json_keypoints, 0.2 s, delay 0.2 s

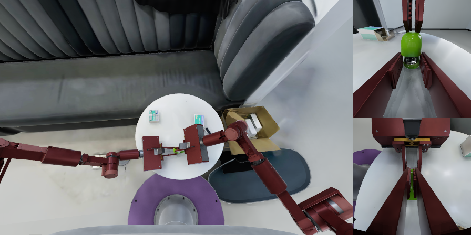R 350 -9 69, -7 64 -77, 99 11 0, 3. L 349 14 21, 13 -95 -30, -99 -13 0, 26. Base. Head 0 69. Camera 225 0 824, 36 0 -93, 0 -100 0
{"right": {"points": [357.8, -85.2, 161.2, 338.3, -9.9, 69.2, 361.4, -7.4, 69.2]}, "left": {"points": [333.5, 127.3, 57.3, 326.1, 10.8, 21.2, 371.3, 16.9, 21.2]}, "base": [0.0, 0.0, 0.000], "head": [0.000, 1.199]}

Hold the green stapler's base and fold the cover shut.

{"right": {"points": [358.4, -82.2, 157.0, 339.9, -6.8, 64.9, 361.1, -4.5, 64.9]}, "left": {"points": [331.2, 126.0, 58.3, 336.3, 11.1, 22.7, 356.1, 13.8, 22.6]}}
